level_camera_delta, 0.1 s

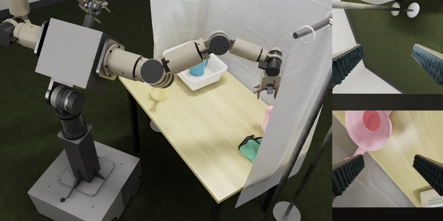R 501 1171 1218, 11 98 14, -99 11 6, 75. L -359 1035 1760, 41 78 47, -70 60 -39, 75. Base. Camera 1349, 0 72 69, 100 0 0

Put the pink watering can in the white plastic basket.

R504511463502526504501 L500500500500500500501 B500500500
